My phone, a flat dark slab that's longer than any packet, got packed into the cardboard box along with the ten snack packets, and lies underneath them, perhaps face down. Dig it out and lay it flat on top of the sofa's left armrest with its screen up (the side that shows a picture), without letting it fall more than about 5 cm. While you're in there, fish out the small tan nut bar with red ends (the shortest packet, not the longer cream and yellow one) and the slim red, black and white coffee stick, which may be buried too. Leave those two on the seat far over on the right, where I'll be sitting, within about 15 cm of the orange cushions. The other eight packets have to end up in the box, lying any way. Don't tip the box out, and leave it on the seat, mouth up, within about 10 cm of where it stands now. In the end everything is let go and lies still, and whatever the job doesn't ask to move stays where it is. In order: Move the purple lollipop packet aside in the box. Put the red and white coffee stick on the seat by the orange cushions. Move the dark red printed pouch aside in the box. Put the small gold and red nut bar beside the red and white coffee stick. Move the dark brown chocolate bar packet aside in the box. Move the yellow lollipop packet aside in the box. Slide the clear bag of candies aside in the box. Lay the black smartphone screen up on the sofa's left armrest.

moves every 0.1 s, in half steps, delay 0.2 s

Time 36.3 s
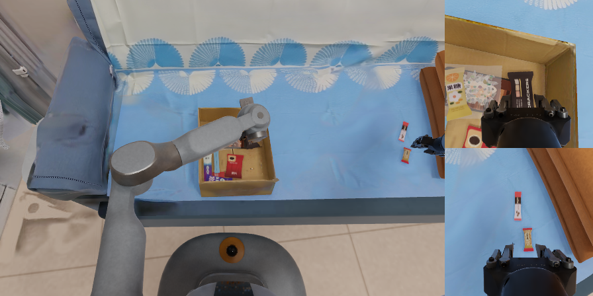C566 R671718345517593531589500454043e629604247 L523740368506596529598489517047e444649301

L494456489
L496460490
L498468490
L500482494
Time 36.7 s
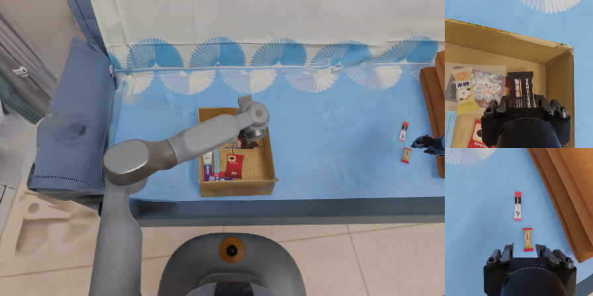C566 R671718345517593531589500454043e629604247 L522735367505596529598489518047e441646301

L501492499
hold
hold
hold
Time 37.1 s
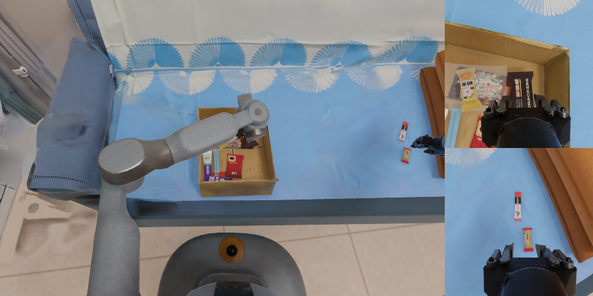C566 R671718345517593531589500454043e629604247 L521732366506596529598489518047e439644301

L501480493
L503462489500502500500
L510466440500512500500
L516486391499520499500
L521506357499524499500
L519514352499526499500
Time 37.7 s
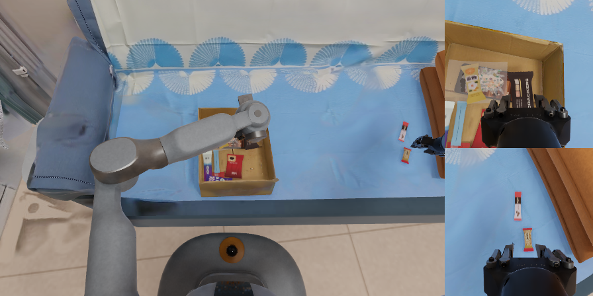C566 R671718345517593531589500454043e629604247 L522727358507596528598489514047e436642301

L512548401499518499500
L506576456500508500500e501514499
L497566486e510506501
L494538497
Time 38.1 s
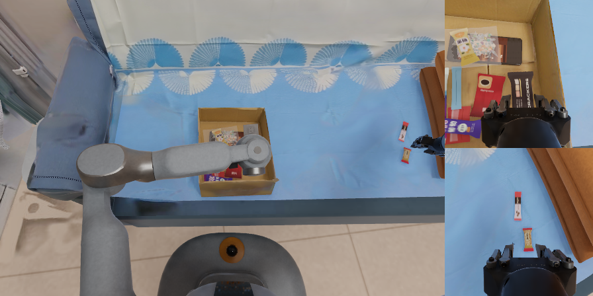C566 R671718345517593531589500454043e629604247 L525732337512596527599487501047e430644299

L499514504500500500516
L500508500500500500516
L500502500500500500512
hold
